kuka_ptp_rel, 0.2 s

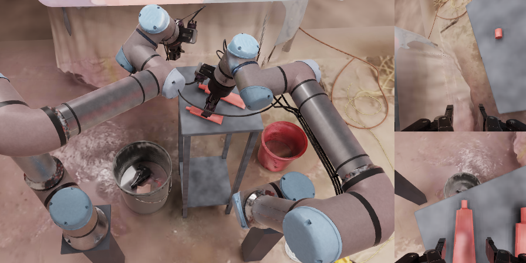R joints 103 -117 119 -99 -77 128, 280 -91 947, 8 24 -97, 92 -40 -3, 58. L joints 37 -90 102 -136 -77 -120, 518 -23 1000, 50 -29 -82, -79 23 -57, 36. Camera -396 54 1892, 52 -9 -85, -10 -99 4

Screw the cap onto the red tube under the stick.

R: PTP_REL {A1 -0.03, A2 -0.06, A3 0.01, A4 0.04, A5 0.03, A6 -0.03}
R: GRIP(57.8)
L: GRIP(35.8)
